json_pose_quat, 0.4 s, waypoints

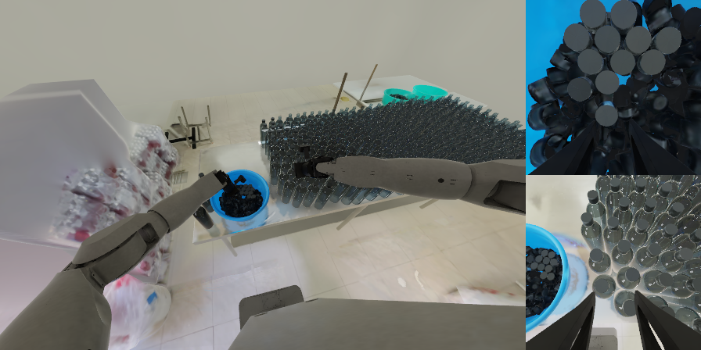R 599 -221 317, 64 0 -77, 0 -100 0, 44. L 674 121 85, 11 -25 -96, -91 -41 1, 34. Base. Head -11 50. Camera 168 46 857, 62 -12 -77, -20 -98 -1
{"right": {"position": [0.599, -0.221, 0.317], "rotation": [0.002, -0.941, 0.002, -0.338], "gripper": 0.044}, "left": {"position": [0.674, 0.121, 0.085], "rotation": [0.077, 0.833, -0.536, 0.114], "gripper": 0.034}, "base": [0.000, 0.000, 0.000], "head": [-0.197, 0.881]}

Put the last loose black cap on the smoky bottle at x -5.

{"right": {"gripper": 0.045}, "left": {"position": [0.676, 0.120, 0.087], "rotation": [0.075, 0.833, -0.536, 0.117], "gripper": 0.042}}
